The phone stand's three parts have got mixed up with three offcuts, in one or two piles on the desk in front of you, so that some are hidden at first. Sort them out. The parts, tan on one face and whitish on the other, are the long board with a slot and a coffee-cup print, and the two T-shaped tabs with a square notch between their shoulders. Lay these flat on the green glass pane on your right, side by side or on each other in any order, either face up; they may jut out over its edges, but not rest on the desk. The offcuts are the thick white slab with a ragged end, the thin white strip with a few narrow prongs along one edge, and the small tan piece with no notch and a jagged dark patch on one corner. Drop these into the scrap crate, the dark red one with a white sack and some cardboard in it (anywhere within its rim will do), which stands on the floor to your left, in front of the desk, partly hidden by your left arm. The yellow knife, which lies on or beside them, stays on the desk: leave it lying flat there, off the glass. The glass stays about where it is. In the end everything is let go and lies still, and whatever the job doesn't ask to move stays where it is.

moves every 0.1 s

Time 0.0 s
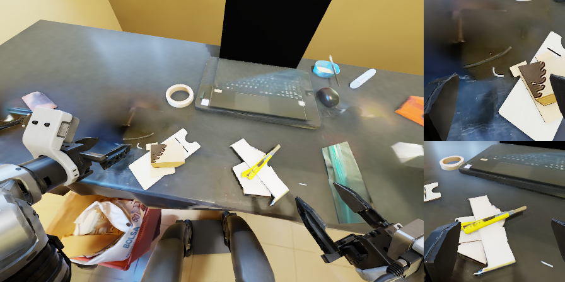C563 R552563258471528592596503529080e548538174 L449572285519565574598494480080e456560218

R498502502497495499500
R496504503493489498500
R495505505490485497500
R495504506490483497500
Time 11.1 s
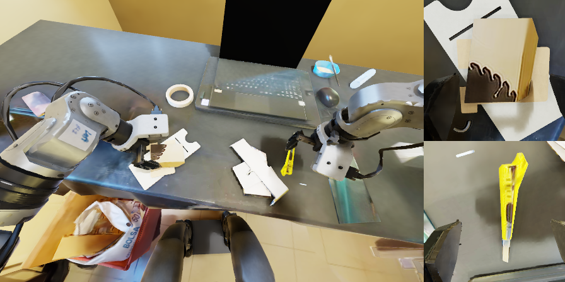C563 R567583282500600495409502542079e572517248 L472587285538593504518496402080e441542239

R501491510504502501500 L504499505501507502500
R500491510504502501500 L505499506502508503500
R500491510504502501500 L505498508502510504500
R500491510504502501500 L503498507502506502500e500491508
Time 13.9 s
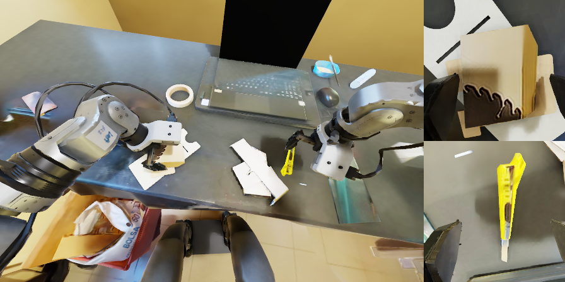C563 R566583282500600496409502542079e572517247 L476591284533594498505496400080e443541242

R501491510504502500500 L500493508503499499500
R501492510504502500500 L499494507
R500492510504502501500 L499494508
R501492509503502501500 L499494507
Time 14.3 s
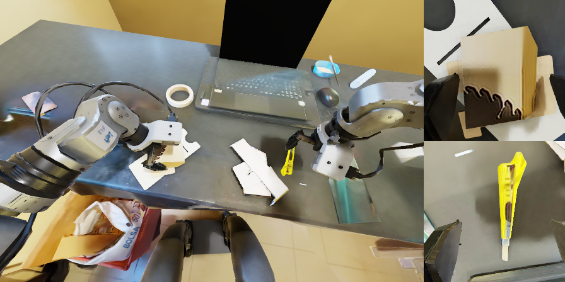C563 R567583282500600496409502542079e572517247 L476591284533594498505496400080e443541242

R501492509503502501500 L499494507
R501492509504502501500 L499494508
R500492510504501501500 L499494507
R500491511504501501500 L499494507
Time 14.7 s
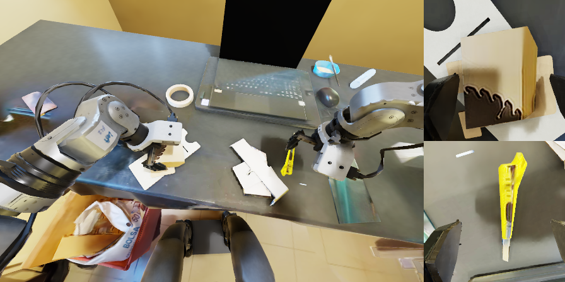C563 R567583282499600495409501542079e572517247 L476591284533594498504497400080e443541242

R501492510504502500500 L499498508
R501492510504502500500 L499503509
R501492510504502500500 L498506509
R502492509503502500500 L498506507
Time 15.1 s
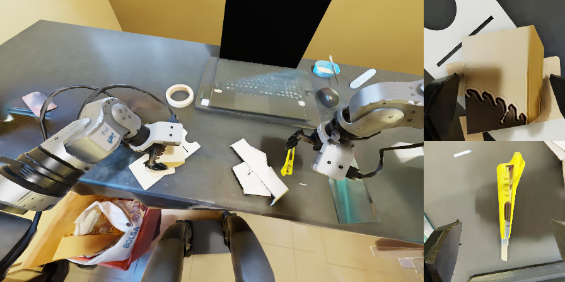C563 R566583282499600496409501542079e572517247 L476593285534594499504497400080e444541243

R502492509503502500500 L498502506502498499480
R501492509503501500500 L499500506501497499480
R501492510504501500500 L499499503500498500488
R501492510504502500500 L499499502499498500490
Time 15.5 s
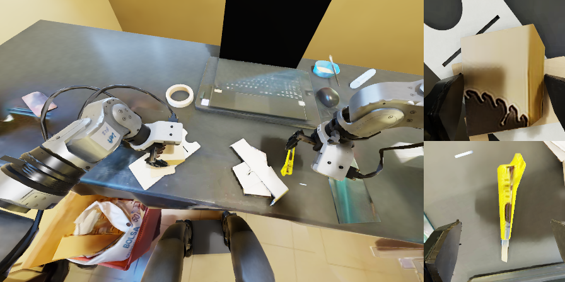C563 R566583282499600495409501542079e572517248 L476593286534594501504499400070e444541243

R501492510504502500500 L499499502500498500490
R502492510504502500500 L499499502500498500490
R501492509503502500500 L499494502
R501492509504502500500 L498488502
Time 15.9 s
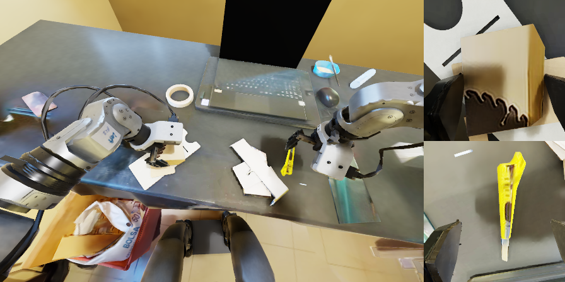C563 R566583282500600496409502542079e572517248 L476593286533594501505499400070e444541243

R502492509504502501500 L497481501
R500492510504501501500 L494475502
R501492509503502501500 L492470502502498498490
R502492509503502500500 L491468501502498498490
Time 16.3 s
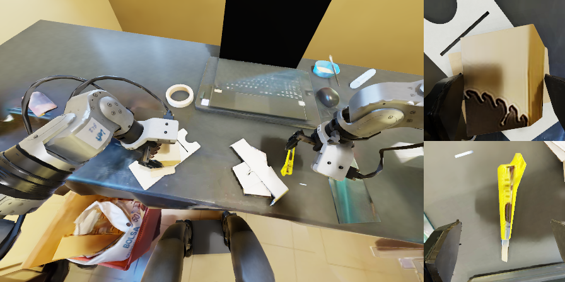C563 R566583282499600495409501542079e572517247 L474588284532595498505497400070e442540242

R501492510504502500500 L494476502502498498490e488486499
R500492510504501500500 L498485504503498498490e493489501
R500492510504501500500 L500491505502499498490
R501492509503502501500 L501493506502499498490
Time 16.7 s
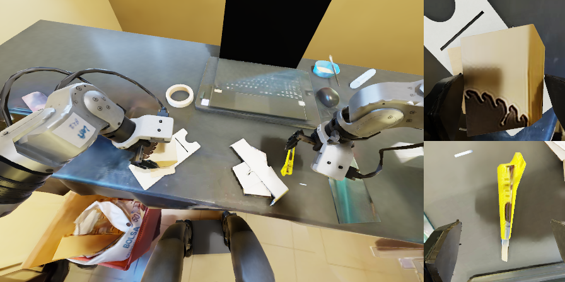C563 R566583282500600496409501542079e572517247 L473584283533594498505496400070e439537241

R502492509503502500500 L499493508503498499490
R501492509504502500500 L498493509503498499490
R501491510504501500500 L498492509503498499490
R501491510504502501500 L498492508502498499490
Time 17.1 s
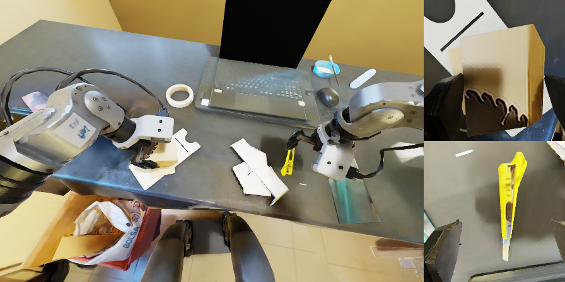C563 R567583282500600496409502542079e572517247 L473584283533594498504496400070e439537242

R501492510503502501500 L499492508503498499490
R500492510504502501500 L499493508503498499490
R500492510504502501500 L499493508503498499490
R501491510504501500500 L498493507502498499490
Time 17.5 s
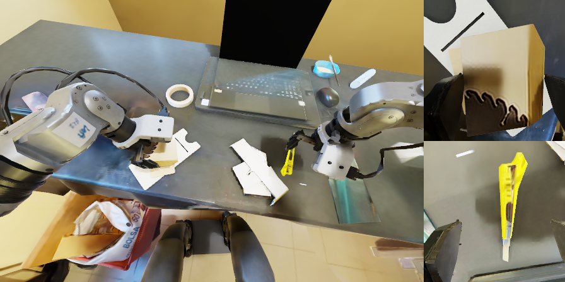C563 R567583282500600495409502542079e572517247 L473584283533594498504496400070e438536242

R501492510504502500500 L498493507502498499490
R501492510504502500500 L499493507502498499490
R495493508504495501500 L486492503503499501490
R490494505503488501500 L474492498502499504490
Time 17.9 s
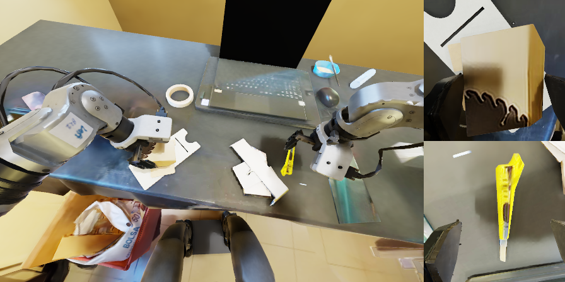C563 R565583281499600496408501539079e572517247 L470584282531595498505497400070e437536241

R486494502503482501500 L464491493502501506490
R484494501503480500500 L464490492503501505490
R482494501504478500500 L462490491503501506490
R483494502504478500500 L463489492503501505490
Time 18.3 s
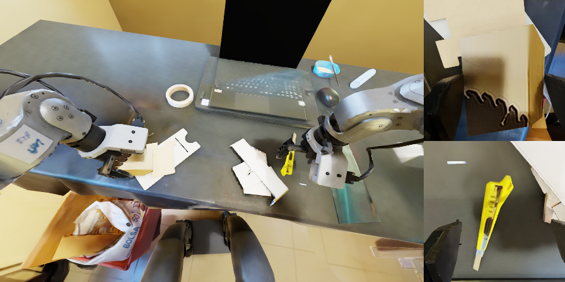C563 R559584278499600495401500515079e572517247 L456584276522597497502496400070e430532234

R483494503504478501500 L463490492503502506490e483478484
R483494503504478501500 L463490492504502506490e485477483
R481494503504478501500 L463494489503502506490
R482494503504478500500 L465495488503502506490
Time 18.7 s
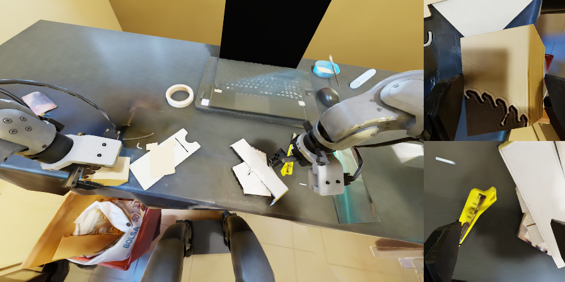C563 R554585275500600495401499487079e571517248 L443583270513599495499495400070e425525228

R481494503504478501500 L464495489503502506490
R481494503504478501500 L463493491504501507490
R481494504504478501500 L463495490505501507490
R481495504504478501500 L461496490505501507490
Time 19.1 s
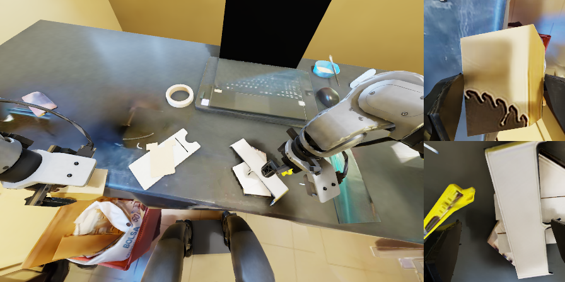C563 R548585273500600494407498464079e570518249 L432584264505600495496495400070e423520223

R482495504504479501500 L462497489505501507490
R483494504504480500500 L462497489505502508490
R489493507504488500500 L462498487505501508490
R495493509504495500500 L462500486504501508490
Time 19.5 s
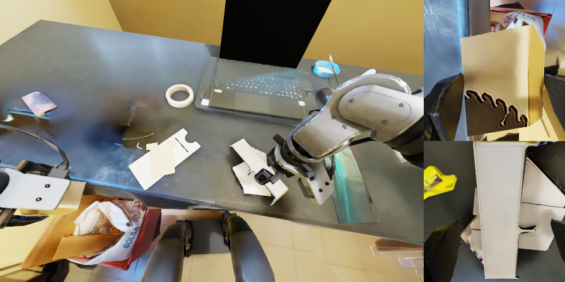C563 R543586271500600495418497443079e568519251 L419585255496600497492497400070e422513218

R499494509504500501500 L462502485504501509490
R499494509504500501500 L461502484504501509490
R499494510504501501500 L460503482504502510490
R499494511504501501500e499490503 L459504481504502510490
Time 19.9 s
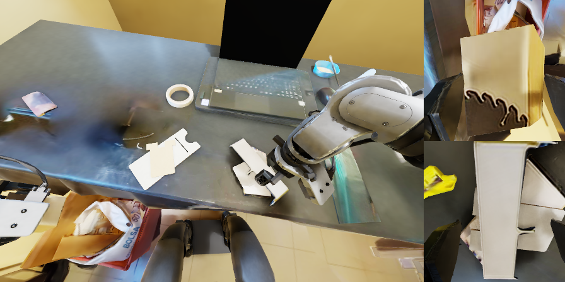C563 R542586271500600495418497442079e568519251 L409589248489599499490498401070e422510215

R499494510503501501500e499490503 L459505480503502511490
R500493510503501500500 L459505479503501511490
R499495508 L459505478503501512490
R498493510503501501500 L458505477502502512490
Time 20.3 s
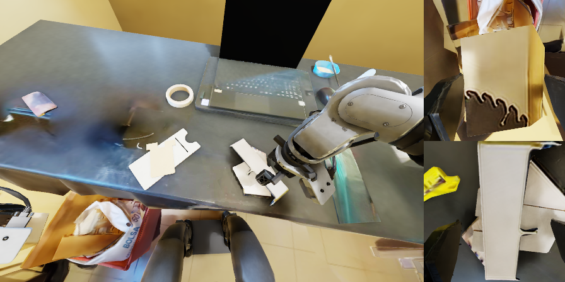C563 R543586271501600495419498442079e568517251 L398593239480598502487499401070e422510214

R497493510503501501500 L458505476502502512490
R497493510503501501500 L460505476502502511490
R498493510504501501500 L470502483502501508490
R498493510503502501500 L473499487501501508490
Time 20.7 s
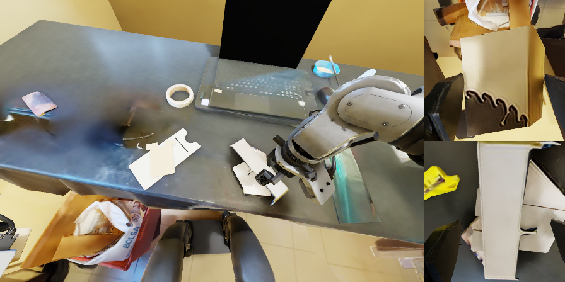C563 R543586271501600495419498442079e568517251 L390596232473596504485500401070e421512213

R498493510503502501500 L474499487501501508490
R498494510503502501500 L478498489500500507514
R497493510503501501500 L482496494500499506510
R497493510503501501500 L486494498500499504507
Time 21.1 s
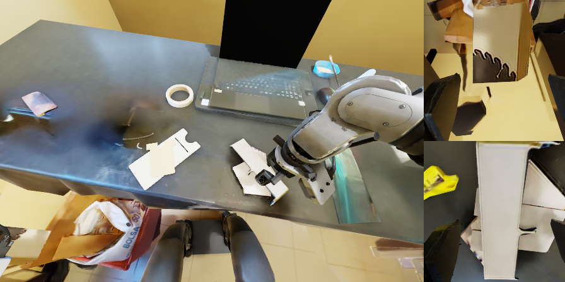C563 R543586271501600495419498442079e568517251 L387597230470595506484501401078e421514212

R498493510503501501500 L488494498500499504500
R498493510503501501500 L489494499500500504500
R498493510503501501500 L489494499500500504500
R499493510504501501500 L491487501500500504500
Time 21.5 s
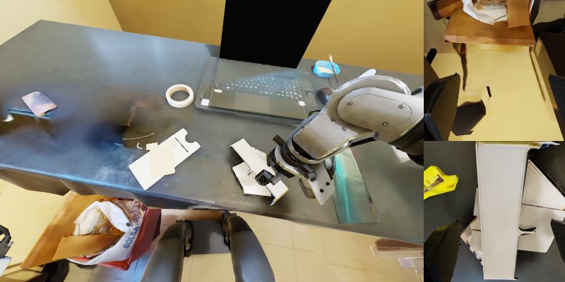C563 R543586271501600495419498442079e568517251 L387597230470595506483501401078e421514212

R498493510504501501500 L494483502500499504500
R499493511504502501500 L495482502500499504500
R498494510503502501500 L494484502500498503500
R498494510503502501500 L493485502500499503500
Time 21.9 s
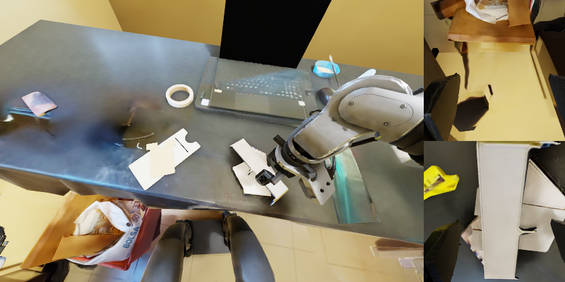C563 R543586271500600496419498442079e568517251 L388594231470595506483501402078e422509213

R498494510503502501500e499491503 L493485502500499504500
R498494510503501501500e499491503 L494486502500499504500
R498494509503501501500 L493486501500499504500
R498494508503502501500 L493487501500499503500
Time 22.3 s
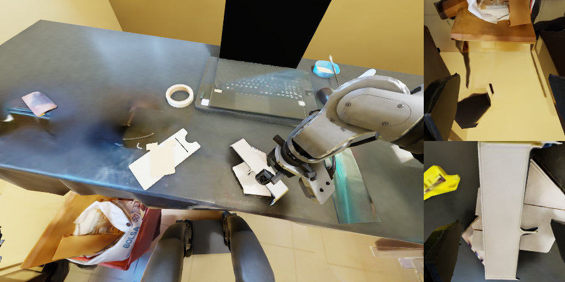C563 R543586271501600496419498442079e568516252 L389591232470595506482500402078e422506214

R498493510503502501500 L491489500500499503500
R498493509503502501500 L490492500500499503500
R498493510503501501500 L490493499500499504500
R498493510503501501500 L489493499500499504500
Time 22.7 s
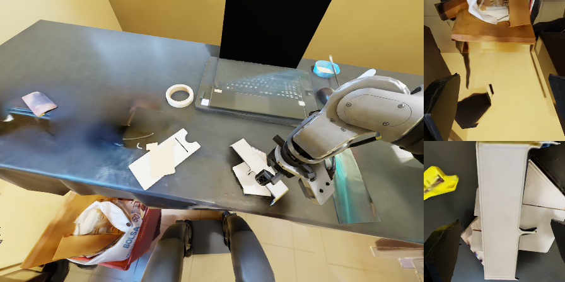C563 R543586271501600495418498442079e568516252 L390590232470595506482500402078e422505214

R498493510503501501500 L489493499500499504500
R499493510504501501500 L488493500500499504500
R498493511504501501500 L488493500500499504500
R499493511504501501500 L488493500500499504500
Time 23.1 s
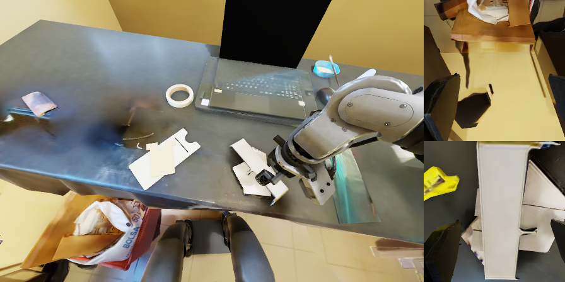C563 R543586271501600495418498442079e568516252 L390590231470595506483500402078e422505214

R498494511503501501500 L489493500500499504500
R498494511503501501500 L489493500500499504500
R499494511504501501500 L491495500500499503500
R499493511504501500500 L491495500500499503500
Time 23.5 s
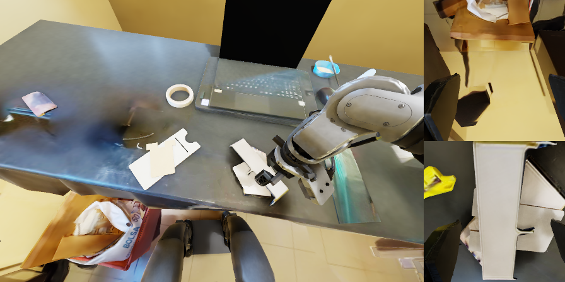C563 R542586271500600495419497442079e568516252 L389590231469595505483500401078e422505214

R499493511504501500500 L492495500501499503500
R499493510503501501500 L493495501
R498493510503501501500 L493496500
R499493511504501501500 L493495500
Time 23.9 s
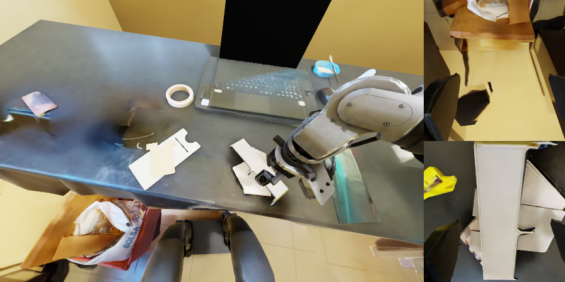C563 R543586271500600495419497442079e568516252 L389589231469595506483500401078e422505214

R499493511504501500500 L493495500
R499493511504501500500 L493496500
R498494511504501501500 L493496499
R498493511504501501500 L493496499
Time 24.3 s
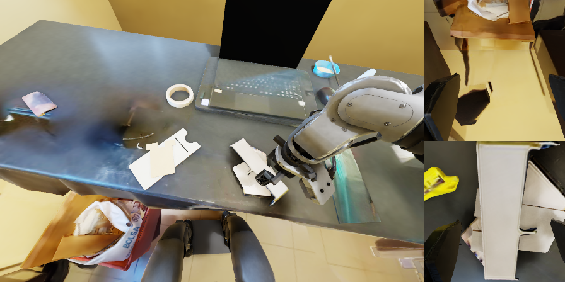C563 R543586271501600495419498442079e568516252 L389589232468595506483500401078e422505214

R498493511504501501500 L493496499
R498493510503501501500 L493496500
R498494511503501501500 L493496499
R499494511504501501500 L494496500
R498493511504501501500 L495497500
R499493511504502500500 L495497500
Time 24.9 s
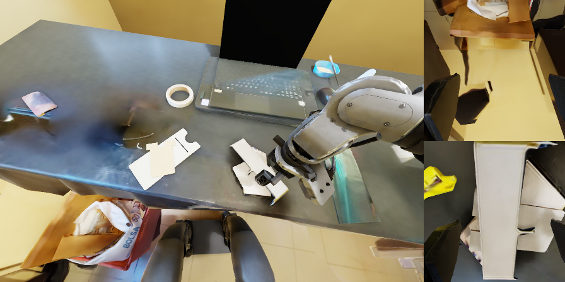C563 R543586271500600495419497442079e568516252 L388589231468595506483500401078e422505214

R499493511504502500500 L495497500
R499493511504501501500 L495497500
R497493510503501502500 L495497500
R498494510503501501500 L496497500
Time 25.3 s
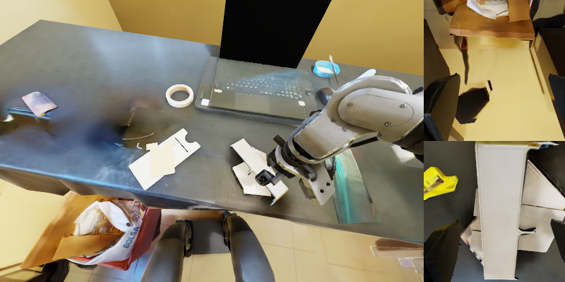C563 R543586271500600495418497442079e568516252 L388589231468594506484500401078e422505214

R498494511504501501500 L496497500
R498493511504501501500 L496497500
R499493511504502501500 L497498500
R499493511503501501500 L497498500
R498493511503501501500 L497498500
R499494511504501500500 L497498500
R499493511504501500500 L497498500
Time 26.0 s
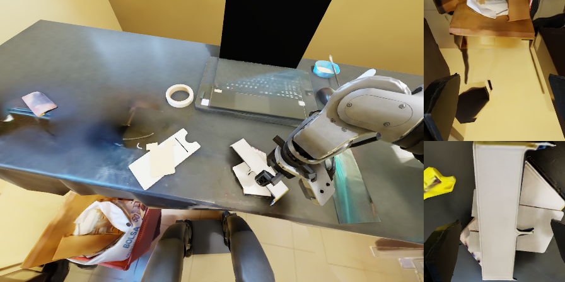C563 R542586270500600494419496442079e568516252 L388589231467594506484500401078e422505214

R498493511504501501500 L497498500
R499493511504502501500 L497498500
R499493512504502501500 L497498500
R493495520507502503500 L497498500
R488496527510501505500 L497498500
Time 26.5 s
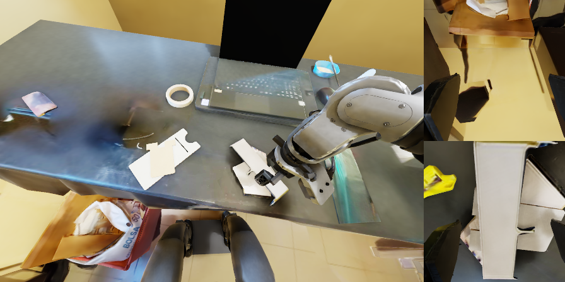C563 R542586272499600496419497442079e567516252 L387589231467594506484500401078e422505214

R488496526509501505500 L498499500
R491496526509502504500
R491497524509502504500
R491497524509502504500
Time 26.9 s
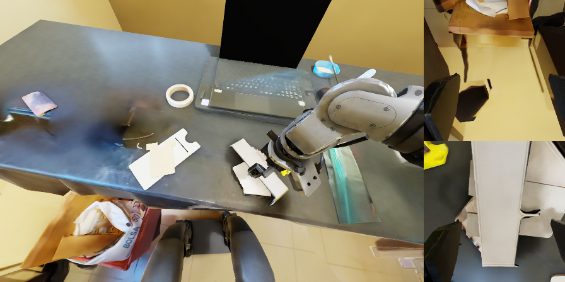C563 R539587276495600502419497442079e566517253 L387589231467594505484500401078e422505214

R492496523508502504500
R494494520507501503500
R496495518506501502500
R496496517506501502500
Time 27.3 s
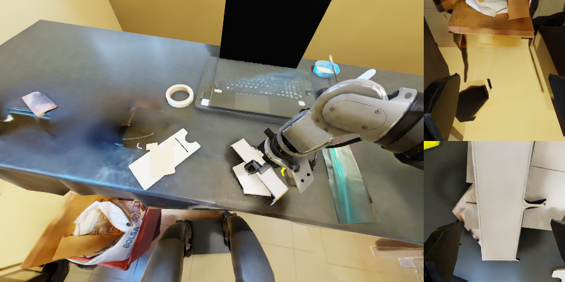C563 R537588279492600506419497442079e566518253 L387589231467594506484500401078e422505214

R495497518506502503500
R495497519506502503500
R496496517506502502500
R498494515505501501500
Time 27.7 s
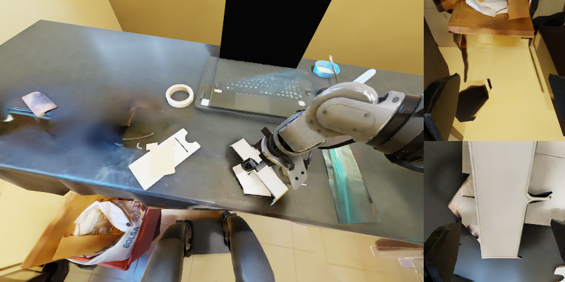C563 R536589281490599508419497442079e565519253 L387589231467594506484500401078e422505214

R499493512504501501500
R499493512504501501500
R499492512504501501500
R500492512504501500500
R500493512504502500500
R500493512504502500500
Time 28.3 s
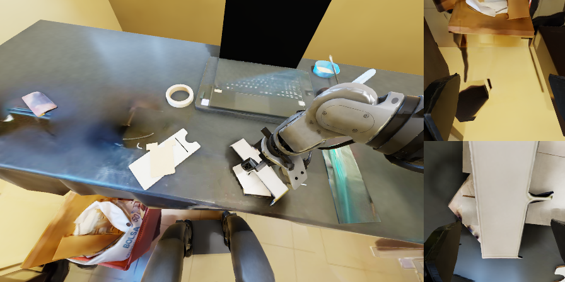C563 R536590281490599509419497442079e565519253 L387589231467594506484500401078e422505214

R499492511504501501500
R499492511504501501500
R499492511503501501500
R499493511503502501500
R499493511503502501500
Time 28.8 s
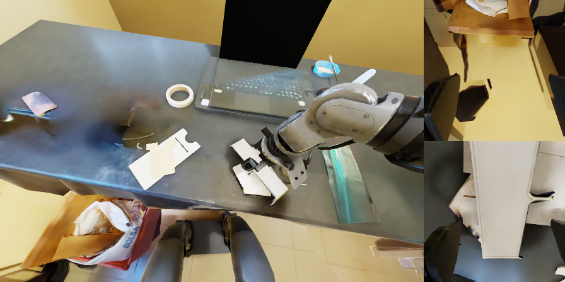C563 R536590281490599509418497442079e565519253 L387589231467594506484500401078e422505214

R499492512504501501500
R499492511504501501500
R499497513504501501481
R499501515504501500481
